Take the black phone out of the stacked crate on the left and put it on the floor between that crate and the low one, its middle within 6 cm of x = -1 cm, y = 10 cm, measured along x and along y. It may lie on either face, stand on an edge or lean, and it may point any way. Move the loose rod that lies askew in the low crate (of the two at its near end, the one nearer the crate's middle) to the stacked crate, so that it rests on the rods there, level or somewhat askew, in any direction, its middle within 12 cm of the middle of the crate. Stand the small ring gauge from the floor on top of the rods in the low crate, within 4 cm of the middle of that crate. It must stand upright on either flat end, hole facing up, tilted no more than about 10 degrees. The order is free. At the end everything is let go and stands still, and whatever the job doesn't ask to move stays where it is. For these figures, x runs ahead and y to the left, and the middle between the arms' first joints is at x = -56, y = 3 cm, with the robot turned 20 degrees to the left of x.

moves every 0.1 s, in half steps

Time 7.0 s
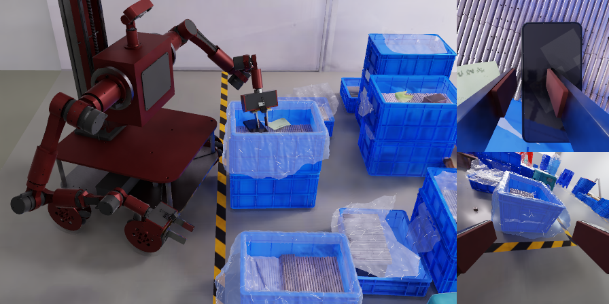C534 R468799557588537470480471407092e325780585 L540776710513592464406500466037e523749803

L494472502
L486474497500500500520
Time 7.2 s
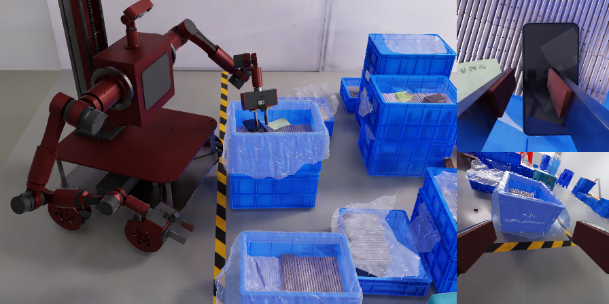C534 R468799557588537470480471407092e325780585 L539774711512593464406500466047e524748802

L482480495500500500519
L480484497500500500522
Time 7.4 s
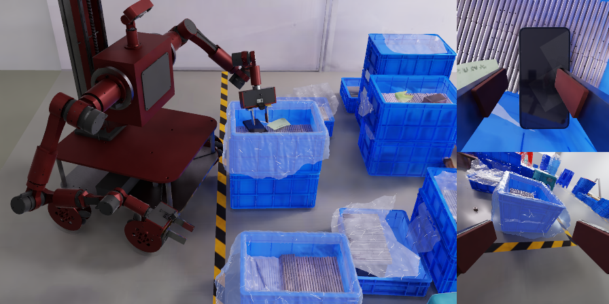C534 R468799557588537470480471407092e325780585 L538772710512593464406500466059e525747801

L480484497500500500518e497510478
L482486497500500500519e495514476
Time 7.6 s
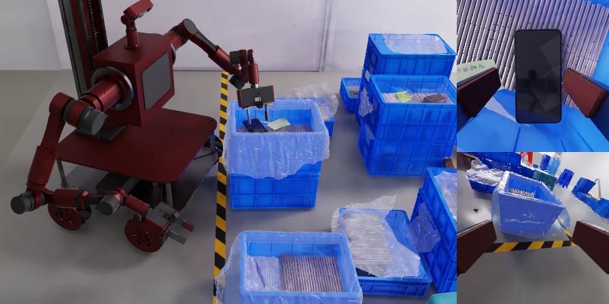C534 R468799557588537470480471407092e325780585 L535770710512593465406500466083e525748799

L482488495500500500516
L490492497
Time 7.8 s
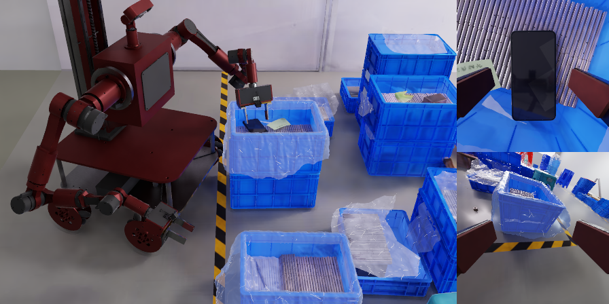C534 R468799557588537470480471407092e325780585 L534769710512593465406500466092e525748797

hold
hold
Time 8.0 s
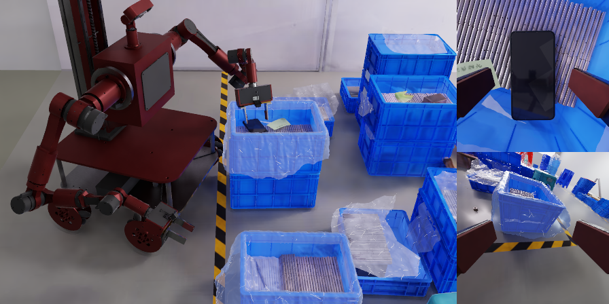C534 R468799557588537470480471407092e325780585 L533769710512593465406500466092e525748797

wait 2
L500524496
L500546492500498500500
